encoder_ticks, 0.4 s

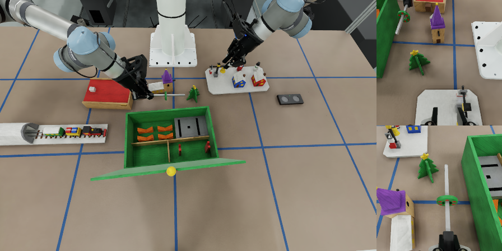R joints 31 -68 100 -51 118 -10, 379 -108 101, 0 47 -88, 100 -1 0, 17. L joints -19 -83 -121 -141 -107 3, 237 243 138, 2 -50 -87, -100 -4 0, 32. Camera 804 7 707, -41 7 -91, 6 100 5
2402,1270,3186,1462,3394,1939,17,1826,1103,669,446,832,2082,32

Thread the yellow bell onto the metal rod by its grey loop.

2402,1270,3186,1462,3394,1939,0,1860,1157,654,405,867,2068,32
